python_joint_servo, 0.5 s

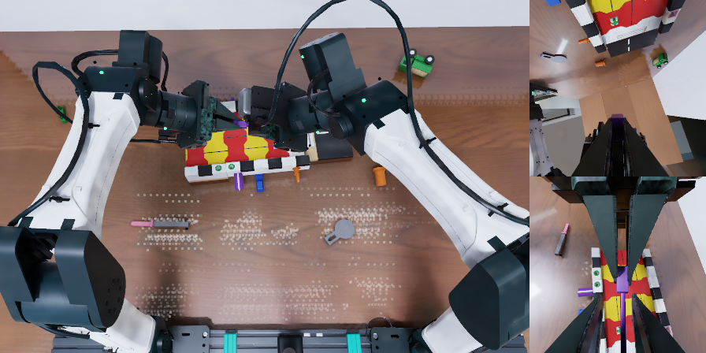R joints 30 104 90 -36 -37 -53, 364 62 222, 16 77 -62, 97 -2 24, 26. L joints -4 104 89 -60 53 -92, 371 96 219, 13 -80 -59, 97 -3 25, 10. Camera 54 30 794, 35 2 -93, 0 -100 -2
right.servo_j([0.515, 1.819, 1.566, -0.626, -0.642, -0.929])
right.gripper.move(0.026)
left.servo_j([-0.078, 1.815, 1.551, -1.045, 0.931, -1.614])
left.gripper.move(0.010)

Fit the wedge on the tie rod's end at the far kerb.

right.servo_j([0.438, 1.745, 1.594, -0.771, -0.670, -1.000])
right.gripper.move(0.027)
left.servo_j([-0.079, 1.807, 1.552, -1.053, 0.938, -1.616])
left.gripper.move(0.000)
